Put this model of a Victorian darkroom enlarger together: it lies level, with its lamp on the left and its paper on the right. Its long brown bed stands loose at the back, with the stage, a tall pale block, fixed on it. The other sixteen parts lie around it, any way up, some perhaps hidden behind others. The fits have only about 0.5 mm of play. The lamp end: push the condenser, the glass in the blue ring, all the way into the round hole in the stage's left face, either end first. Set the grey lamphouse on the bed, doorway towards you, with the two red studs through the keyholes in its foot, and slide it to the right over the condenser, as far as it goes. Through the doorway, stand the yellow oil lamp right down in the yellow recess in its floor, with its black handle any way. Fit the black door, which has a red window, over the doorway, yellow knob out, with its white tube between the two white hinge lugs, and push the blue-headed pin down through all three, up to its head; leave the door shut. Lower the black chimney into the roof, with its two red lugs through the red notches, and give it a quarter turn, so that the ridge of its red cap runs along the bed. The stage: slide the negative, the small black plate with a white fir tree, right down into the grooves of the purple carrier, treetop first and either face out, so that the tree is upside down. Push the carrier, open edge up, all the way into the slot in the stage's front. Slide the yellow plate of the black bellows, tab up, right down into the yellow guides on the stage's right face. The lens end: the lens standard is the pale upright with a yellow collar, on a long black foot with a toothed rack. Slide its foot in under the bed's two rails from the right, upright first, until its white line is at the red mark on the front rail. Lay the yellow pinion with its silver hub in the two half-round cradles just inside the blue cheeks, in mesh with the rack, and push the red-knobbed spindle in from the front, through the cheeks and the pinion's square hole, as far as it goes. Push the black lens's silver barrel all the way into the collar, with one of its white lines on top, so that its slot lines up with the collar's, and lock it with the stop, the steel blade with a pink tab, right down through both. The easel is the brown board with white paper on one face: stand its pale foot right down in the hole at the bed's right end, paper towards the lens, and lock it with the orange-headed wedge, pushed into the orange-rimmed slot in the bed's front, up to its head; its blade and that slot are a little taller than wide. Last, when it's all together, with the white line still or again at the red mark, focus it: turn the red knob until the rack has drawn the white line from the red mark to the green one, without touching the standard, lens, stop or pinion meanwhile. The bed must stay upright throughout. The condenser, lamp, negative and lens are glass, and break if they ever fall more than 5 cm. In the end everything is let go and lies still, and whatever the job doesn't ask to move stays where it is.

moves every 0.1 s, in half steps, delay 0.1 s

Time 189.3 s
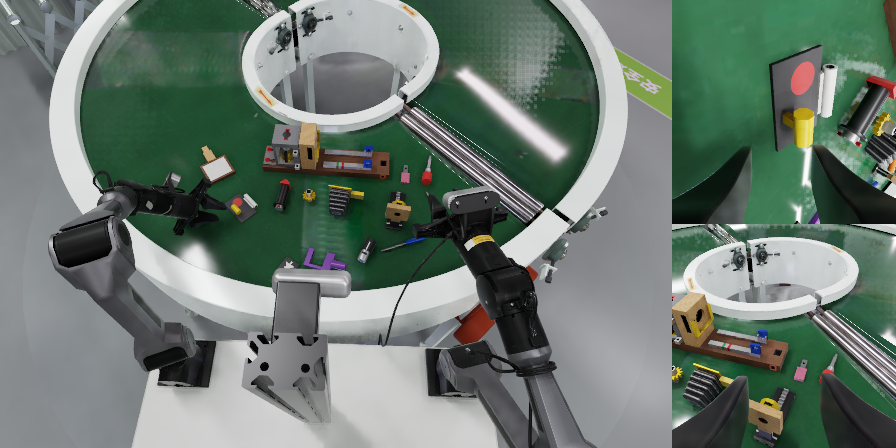C562 R552660350482536592598498520042 L430722376564572526556433548035

L518480509503494484500
L518480509503494484500
L516482507503496486500
L514484505503498488500
L510488502502500492500
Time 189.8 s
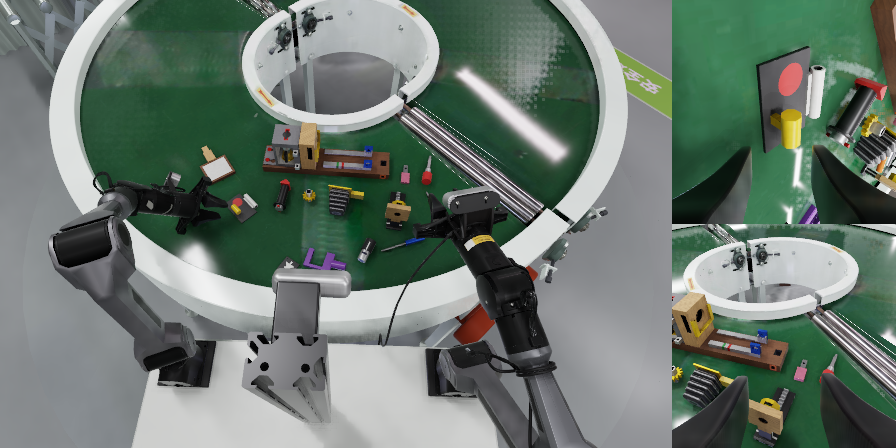C562 R552660350482536592598498520042 L431721378566569528552430548035

L504494500
hold
hold
hold
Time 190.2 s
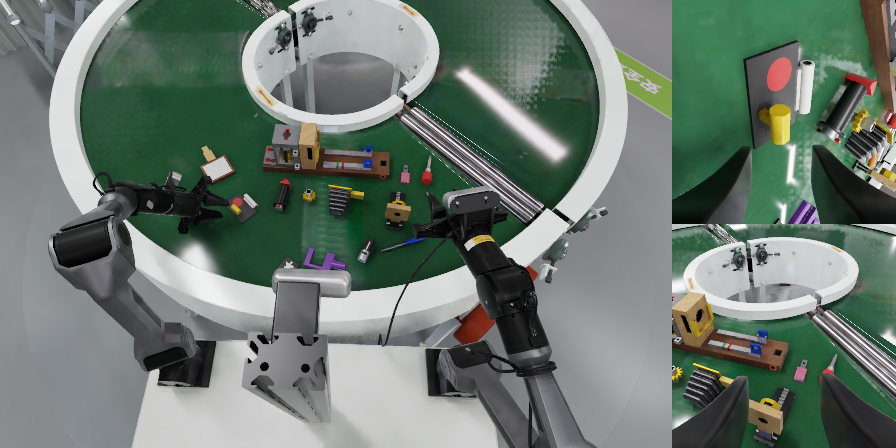C562 R552660350482536592598498520042 L433720378568567528551428548035

hold
L508510506
L518518509
L525530513
L529536515
